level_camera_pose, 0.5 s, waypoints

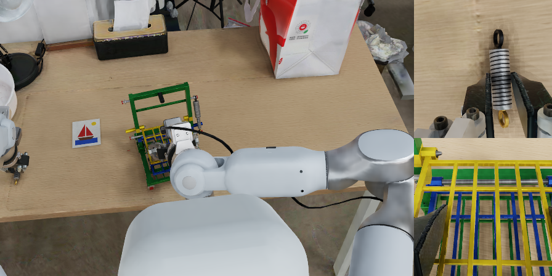R -95 934 738, -23 60 76, 96 0 29, 71. L -500 1022 700, -18 93 32, 98 16 10, 15. Camera 1037, 0 78 62, 100 0 0
R476734434477560576596500529071 L375756425482593532598516510015

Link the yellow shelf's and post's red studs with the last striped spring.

R476734434477560576596500529030 L383746426488588547599505515000
